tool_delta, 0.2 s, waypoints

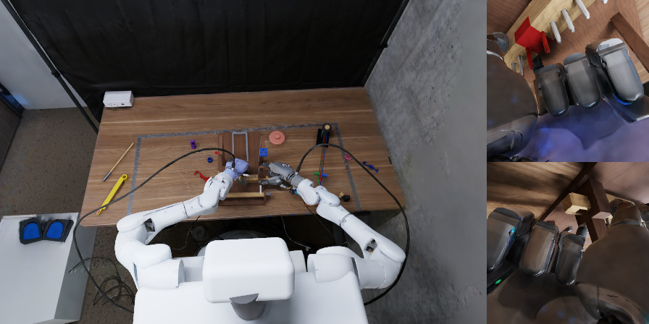R 84 1255 613, -58 82 -1, 3 1 -100, 37, tips -63 -142 237, -60 -189 237, -27 -148 136, -6 -149 133, 15 -156 127. L 16 1267 611, 10 99 -4, 3 3 100, 25, tips -53 155 228, -53 191 229, -23 156 128, -5 159 123, 14 165 116. Camera 1304, 0 87 48, 100 0 0

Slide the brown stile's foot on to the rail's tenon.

R507500501500502501514t497505501i498494501m500500500 L495500499500499501475t500500500i500500500r500500500
